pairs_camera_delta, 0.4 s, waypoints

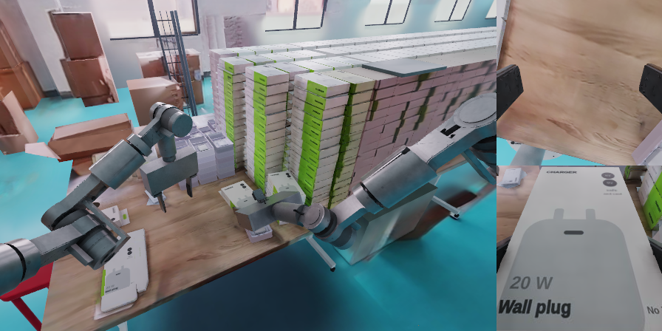R 1 128 761, -43 7 90, 85 -30 43, 86. L -241 117 797, -5 80 60, 69 -41 60, 94. Base. Camera 680, 0 -82 -57

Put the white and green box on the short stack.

R: position x=+131 y=-67 z=+13 rotation rx=+1.3 ry=+10.8 rz=+8.0 grip=-2 | L: position x=+0 y=+0 z=+0 | base forward=+0 left=+0 turn_left=+0.0
